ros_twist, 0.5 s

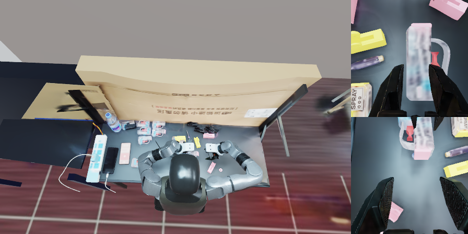R 213 -141 108, -4 61 -79, 100 6 -1, 53. L 224 -47 78, 1 -63 -78, -100 -3 1, 27. Camera -86 41 1152, 46 1 -89, 5 -100 1

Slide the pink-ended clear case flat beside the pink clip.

right_twist: {linear: {x: 0.006, y: 0.026, z: -0.008}, angular: {x: 0.05, y: 0.01, z: -0.08}}
right_gripper: {position: 0.054}
left_twist: {linear: {x: -0.002, y: -0.007, z: 0.004}, angular: {x: 0.00, y: 0.00, z: -0.02}}
left_gripper: {position: 0.016}
